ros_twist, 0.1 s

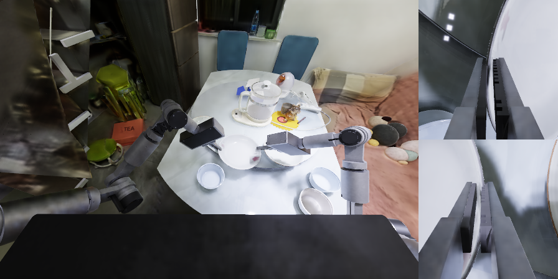R 534 -234 94, 42 52 -74, 8 -83 -55, 4. L 531 -42 93, 11 -54 -83, 0 -84 54, 4. Base. Head 0 50. Camera 144 0 622, 64 0 -77, 0 -100 0

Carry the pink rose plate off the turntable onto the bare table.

right_twist: {linear: {x: -0.058, y: -0.013, z: -0.002}, angular: {x: 0.02, y: 0.03, z: -0.05}}
right_gripper: {position: 0.000}
left_twist: {linear: {x: -0.045, y: -0.013, z: -0.001}, angular: {x: 0.00, y: 0.03, z: -0.08}}
left_gripper: {position: 0.000}
cmd_vel: {linear: {x: 0.000, y: 0.000}, angular: {z: 0.00}}
head: {pan: 0.00, tilt: 0.00}
